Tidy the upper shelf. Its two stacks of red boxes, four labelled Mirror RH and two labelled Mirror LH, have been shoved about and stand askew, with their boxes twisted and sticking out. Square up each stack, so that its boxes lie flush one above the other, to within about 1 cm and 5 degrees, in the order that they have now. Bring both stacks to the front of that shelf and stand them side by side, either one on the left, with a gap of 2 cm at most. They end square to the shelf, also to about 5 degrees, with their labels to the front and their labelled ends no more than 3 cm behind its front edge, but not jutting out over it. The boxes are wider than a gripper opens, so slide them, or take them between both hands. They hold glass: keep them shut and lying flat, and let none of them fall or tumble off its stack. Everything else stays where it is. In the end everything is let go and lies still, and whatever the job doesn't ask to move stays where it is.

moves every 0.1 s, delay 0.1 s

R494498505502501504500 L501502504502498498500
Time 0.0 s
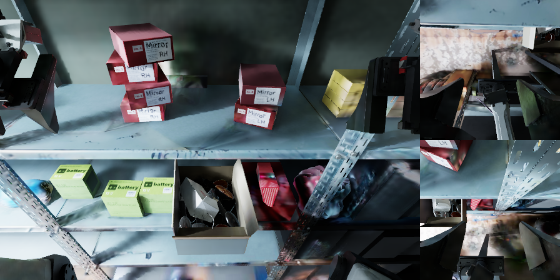C539 R573550328499555584600499502087 L424553323500589545600498503087

R489497510504501507500 L502504508504495496500
R481494518508502513494 L503506515506492492494
R478489524511505517494 L506506520509489489494
R474483529514506520492 L508503525513487486491
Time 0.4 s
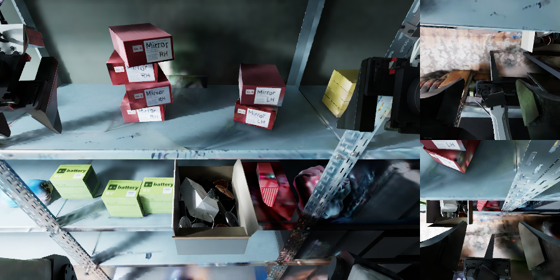C539 R570551330494555583600505504085 L424555325500589546600497506085

R472479533516508522495 L509502527515485485495
R482478525514508517500 L508497521514489488500
R482476526514508518495 L507495522514489488495
R480474529515509519495 L506494525515488486495
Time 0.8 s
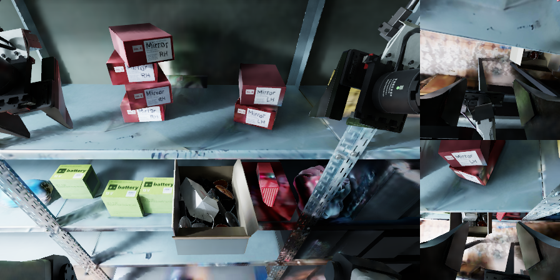C539 R559551338485547587597525503077 L426558331503584553597485519076

R480478526513506516500 L506495521513490488500
R477478527513506518494 L506494523513489487494
R477476529513507519494 L506492525515489487495
R477478527512506518500 L505492523514490488500
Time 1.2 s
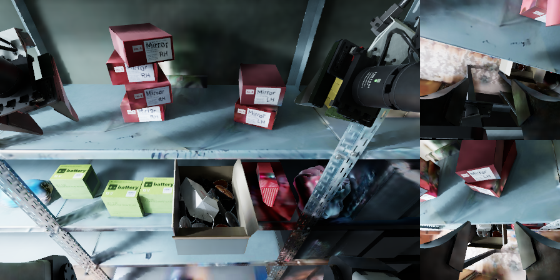C539 R553549343481540590593537503071 L426559336504580560593475527070

R475477528512506519495 L504491524514489487495
R474478531511506520495 L503489526515488487495
R474480528510505518500 L503489523515489488500
R473479529510505519494 L503488524515489487494
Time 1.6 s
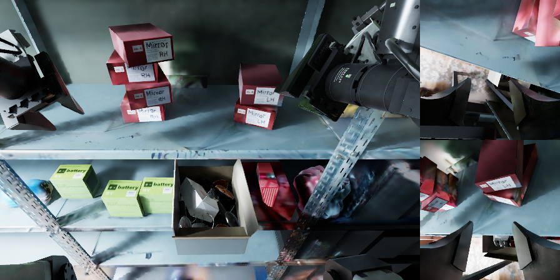C539 R541548351475531592585553505064 L426561343505573568585462536063

R471477529510505520494 L503486525516489487494
R472477527510504519500 L502485525515490488500
R470476528510504519495 L502485525515490488495
R469476529510504520495 L502483527516489488495
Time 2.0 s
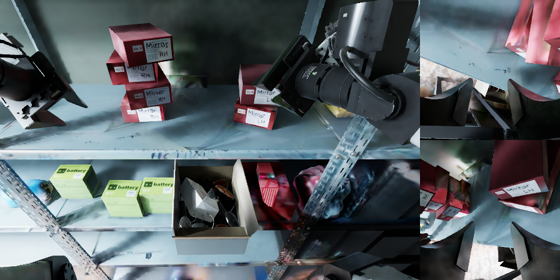C539 R531548358472526592577564505058 L426561349503567574576450542057

R469477527509504519500 L502484525516490488500
R469478528508504520494 L501482526516489488494
R468476528507503520494 L500480527516489489494
R470475527507503519500 L500480526516490490500
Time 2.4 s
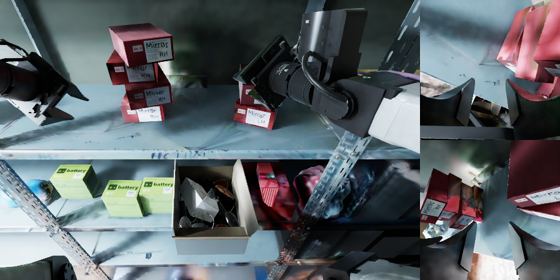C539 R520549366470521593568573506050 L425560356501559580564438545049

R469472528507503520494 L500481527516489490495
R468464530508503521494 L498482528515488489495
R470458529509503521500 L498481527515488490500
R470458531508502521500 L496480529515487490500
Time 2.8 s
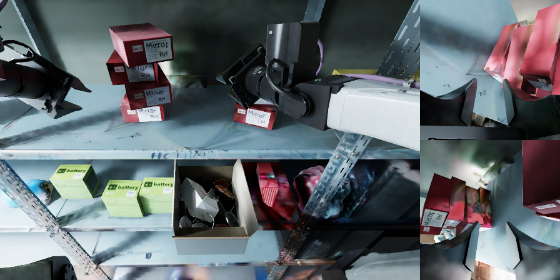C539 R510552374468520593559581503044 L426558362498551586552427544043

R470461532507502521500 L495482531514487489500
R472463531506502520500 L495484529513488490500
R472466531504502519500 L494485530513487489500
R472467533503502520500 L495484531514486489500
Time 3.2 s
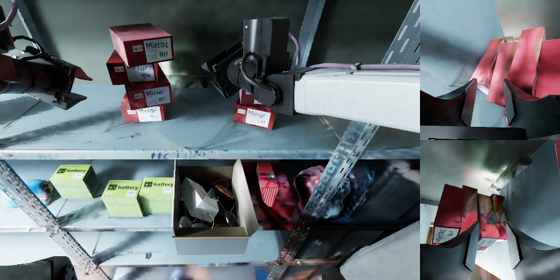C539 R501549384467516593547588502043 L425555369493543590540418542043

R474467531503502518500 L495484529513487490500
R474471532501502518500 L495483530514487489500
R474474534500501518500 L493481531514486489500
R477476532499501517500 L494482529514487490500
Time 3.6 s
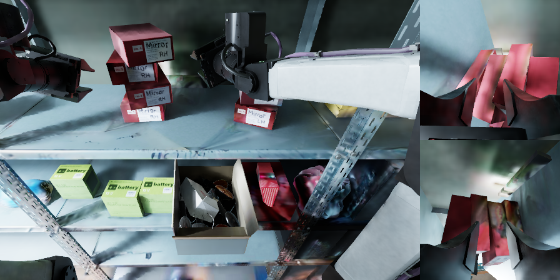C539 R493546394466514593535594499043 L424553377486536592526411538043

R476483532497501516500 L494481530514486489500
R475488532494501515500 L494477530515486489500
R477491530494501513500 L494476528515487490500
R478497525493501511500 L494474526515488490500
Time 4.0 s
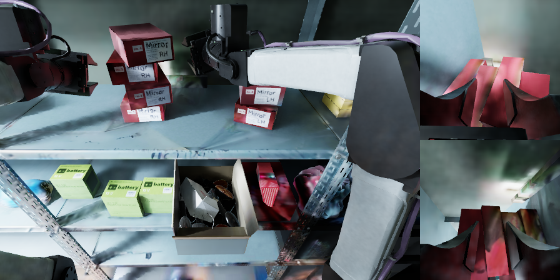C539 R485543405466512593523597496043 L424554385479532592512407535043

R480501520492501510500 L494469523515489492500
R481501517493501509500 L495467521515490493500
R483501514494501508500 L496466518514491494500
R487501510495501506500 L497469514513493496500
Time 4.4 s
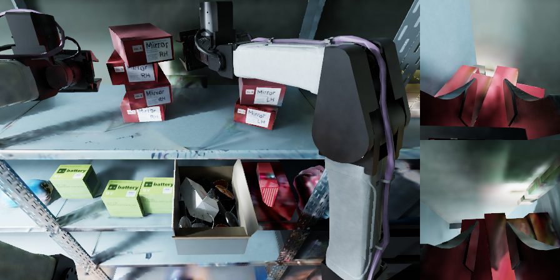C539 R481543412466515593516598490043 L423553390473529592503405531043

R489501508496501505500 L497472513511494497500
R490500507497501504500 L498474512510495497500
R489499507497501504500 L499475512510496497500
R489500508497501504500 L499476511510496498500
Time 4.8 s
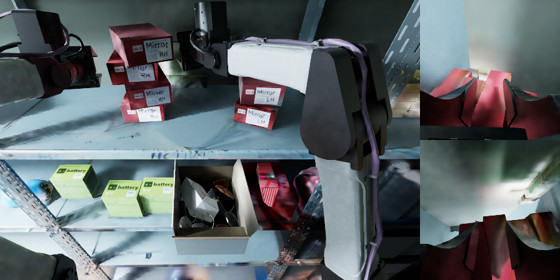C539 R478545414465518592512598485043 L422551393469526591497404526043

R489500508497501504500 L500476511510496498500
R490501507497501504500 L500476511510496498500
R492500505498501503500 L500476509509497498500
R494499503499501503500 L499476507508498499500
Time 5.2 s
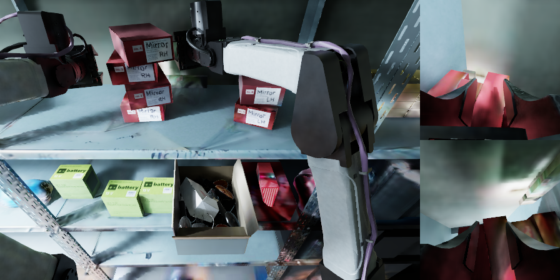C539 R476546416465520592510598482043 L422551395467525591494403524043

R495498502 L500477506508499500500
R495497502 L500478506507499500500
R495497502 L500480505507499500500
R495497502 L500482505506499500500
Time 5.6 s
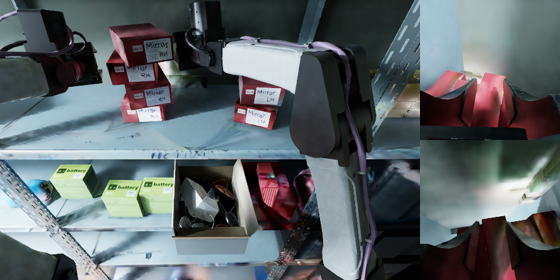C539 R475546416465521591509598482043 L422548396466522591493403522043

R496497502 L501488503504500500500
R498497502 L501495502
R500498502
R501498501
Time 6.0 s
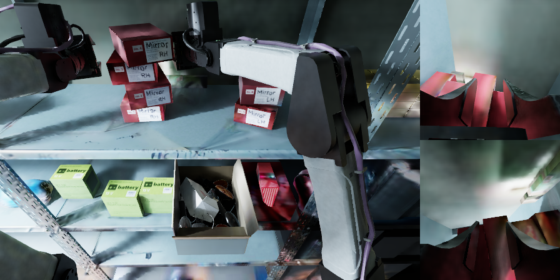C539 R474546416465520591508598482043 L422544396465518592493402517043

hold
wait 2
R493501497 L509502502
R486502494 L518503505
R480501492 L525503508
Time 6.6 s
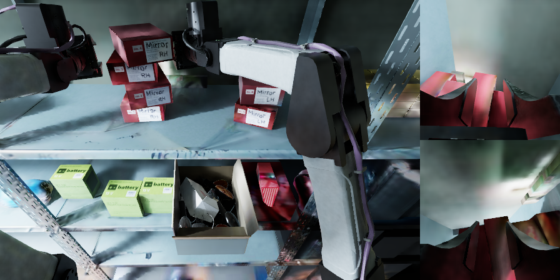C539 R474546416466520592507598482043 L424545397466518592494402517043

R476501491 L525501510
R473501487500497500500 L523498508501501499500
R470502482499493500500 L527498506501505498500
R467504473499488501500 L535499500501509498500
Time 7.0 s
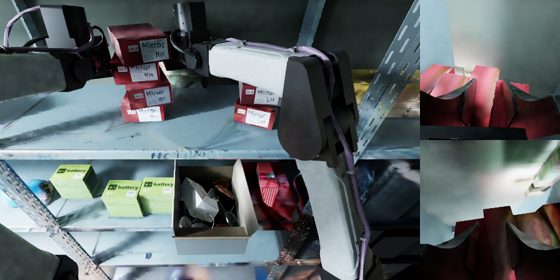C539 R467545414465519592507598483043 L430545399464518592494402517043

R465504466498484501500 L541501496501511497500
R469505459498482501500 L542502487500509497500
R473505453498480501500 L543502478500507497500
R475502449498479501500 L541503473500507497500
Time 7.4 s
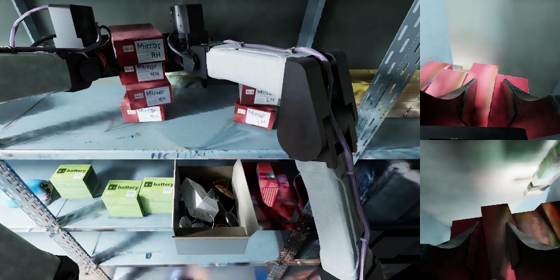C539 R467547413466519592508598482043 L433545399462517591494402516043

R475493448500478501500 L539504471499507496500
R473490454501479502500 L534505479499509496500
R473487460501481502500 L530505486499509496500
R475485467505483497500 L525503494497513503500
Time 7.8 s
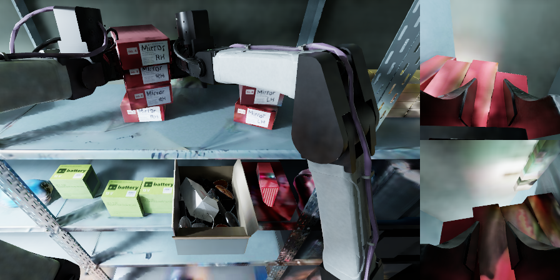C539 R468550409463522590509598480043 L435545393457517589494401516043

R478484471508485491500 L522502498495517509500
R475487476507485491500 L521504503495517509500
R473490480506485492500 L520508508495517508500
R470490485505486494500 L518507512496515506500
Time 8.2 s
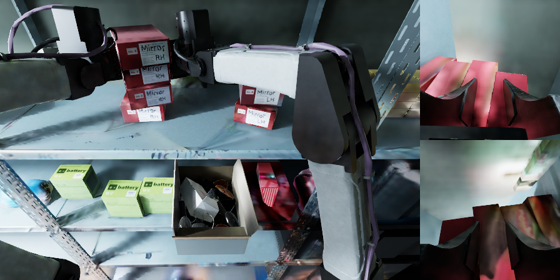C539 R468550408463522590514597482043 L435544393458516589497401517043

R467490490505486497500 L517507517496514504500
R466490492505486498500 L517507518496514504500
R466490490504486499500 L519507517496514503500
R469491485503486499500 L521507511496514503500
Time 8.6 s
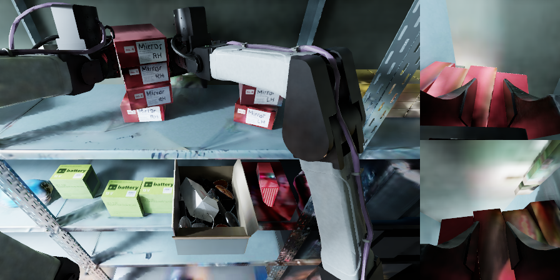C539 R467549412463522590517597483043 L433544397459516590499402517043

R471491481503486499500 L523507507497514503500
R471492478501486502500 L525508505498513499500
R470492477500487506500 L526508505499513496500
R470493475499488508500 L527509504500512493500
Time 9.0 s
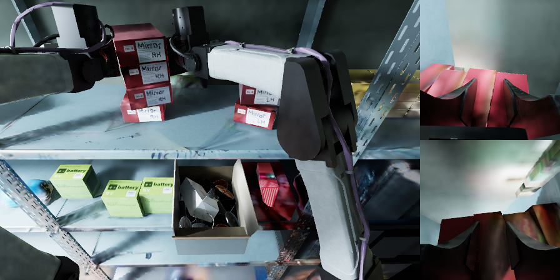C539 R466549413463522590517597483043 L433544398459516590499402517043

R470493474498488510500 L528509502501512491500
R470494474499488509500 L527509502500511493500
R470493474500487507500 L527509501500511495500
R481490482501491505500 L518507500500508496500
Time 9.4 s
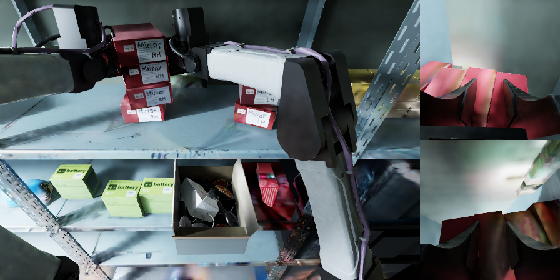C539 R466550413463522590511597481043 L433545398460517590495401516043

R490488488502494503500 L511505499499506497500
R496487493502496503500 L506503499499504498500
R496486493502496503500 L506503498499504498500
R501486496502497503500 L501503497499502498500
R505486498502499502500 L498503496
R508486500502499502500 L495503496499501498500
R511486501502500502500 L493503495
R511486502502500502500 L494503495499500499500
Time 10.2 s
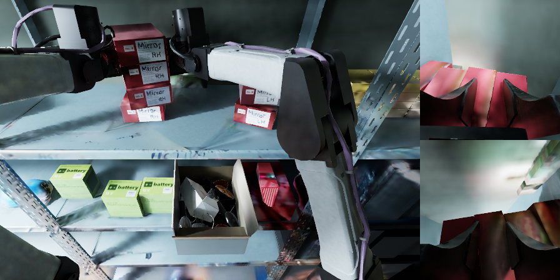C539 R466550413463522590510598480043 L433545398459517590494401516043

R513486503502501502500 L492503494
R514486503502501502500 L490503494
R511486501502500502500 L491503494
R507486498502498502500 L493503493
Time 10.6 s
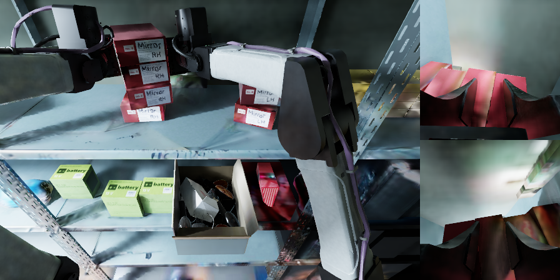C539 R468550415465522591510598480043 L432545398459517590493401515043

R504486495502496502500 L496503492499503499500
R504486495502496502500 L497503492499503499500
R504487495502497502500 L497503492499503499500
R505486495502497502500 L497503492499503499500
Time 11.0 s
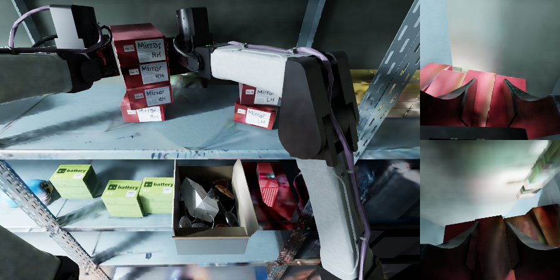C539 R468550415464522591510598480043 L431545398459517590493401515043

R505487495502497502500 L496503492
R505487495502498502500 L496503492
R505487496502498502500 L497502493
R505487496502498502500 L500501495
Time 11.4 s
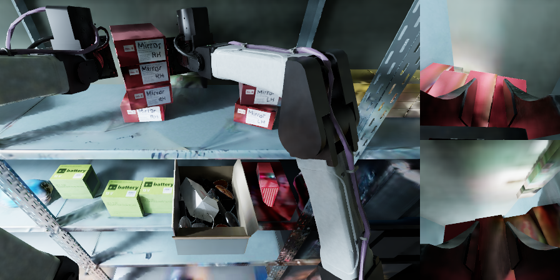C539 R468550415463522590510597480043 L431545397460517590493402516043

R504486495503499502500 L501502497
R503484495503499502500 L500504499
R501485496503499502500 L499504500
R500489498 L499503500
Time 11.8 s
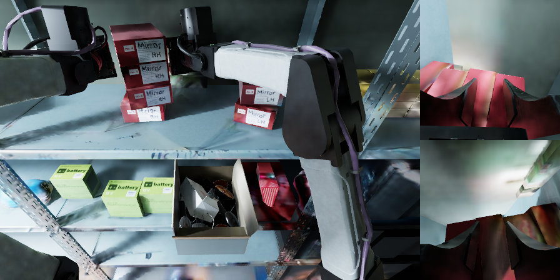C539 R470548414462522590509598480043 L431545397462517591492401515043

R499496500 L499503500
L499503500
R500502501 L499503500
R500502501 L499503500
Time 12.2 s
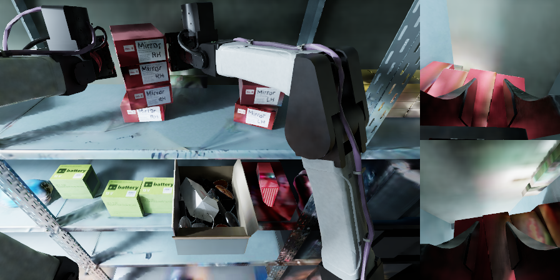C539 R470546414461520590508598482043 L431545397462517591492402516043

R499502501 L499502500
R500502501
R500502501
R500502501
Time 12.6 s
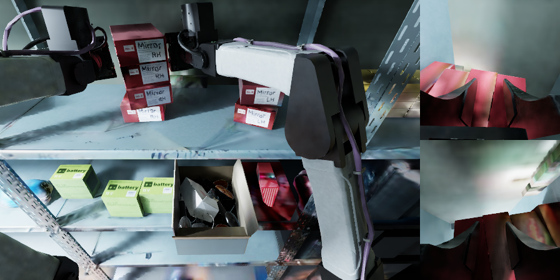C539 R470546414461520590508598482043 L431545396462518591492402516043

R500502501
R500502501
R500502501
R503507504 L489506498
R507513506 L478511495
R507513506 L481509496
R504523504 L491506501502501500500
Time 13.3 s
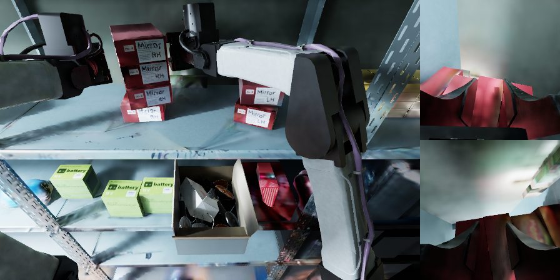C539 R471547415461519590507598482043 L425551395460522589491402520043

R500524502 L503501507505503501500
R497526501499499499500 L505504509505503501500
R497522501 L504508510504503501500
R495518501500499499506 L504509512503502501505
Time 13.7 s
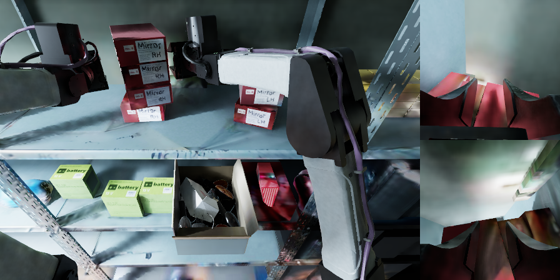C539 R472552415462521590508598481043 L423553395459522589491403520043

R494519501499499499506 L504510513502502501505
R494521500 L504511512
R493524500 L505510511
R492528500497499498500 L506509511
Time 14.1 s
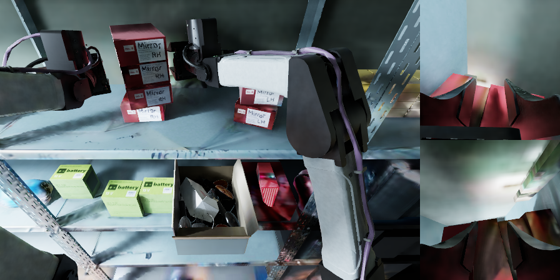C539 R472553416461519590507598483048 L423556397460522589491402520047

R492528500497500498500 L506509511
R493527501497500498500 L506508511
R493526501497500498500 L506506509
R493526501497500497500 L505504508
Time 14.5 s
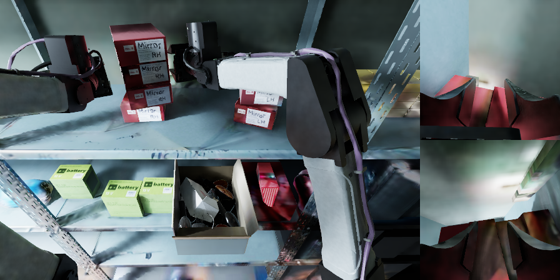C539 R472554416461518590507598483048 L423558398460521589491402519047

R493526501497500497500 L505503507
R493527501496500497500 L505503507
R493527500496500497500 L505504507
R493526501496499497500 L504504505
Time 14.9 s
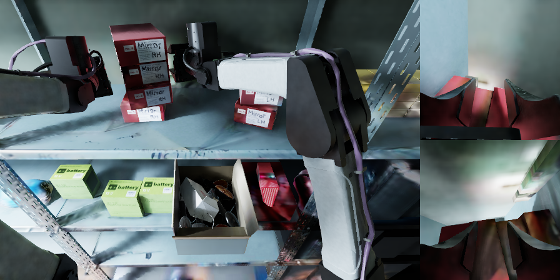C539 R472554416461517591506598484048 L423558398460521589491402519047

R495522501497500498500 L503502503
R498514502 L503499501
R500503501 L503498501
R501495501 L503500501
